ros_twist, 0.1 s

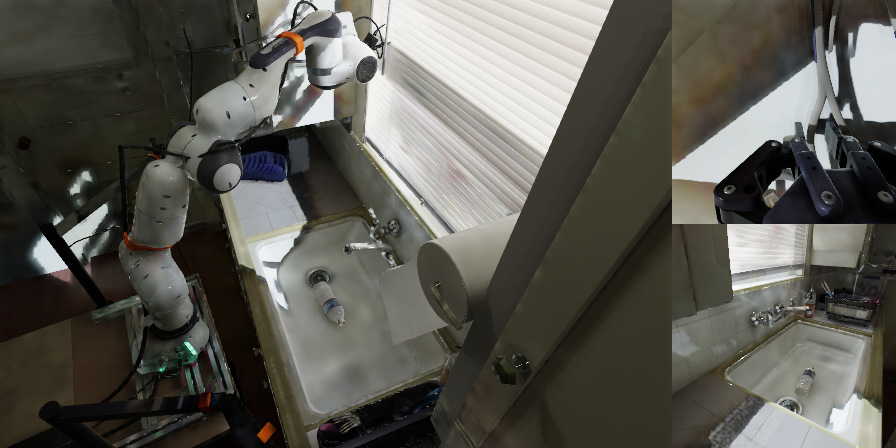R 679 408 696, 9 100 1, -62 7 -78, 30. Camera 132 -757 1091, 33 64 -70, 89 -46 0

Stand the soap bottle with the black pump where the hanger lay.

twist: {linear: {x: 0.001, y: 0.002, z: 0.004}, angular: {x: 0.00, y: 0.00, z: 0.00}}
gripper: {position: 0.030}
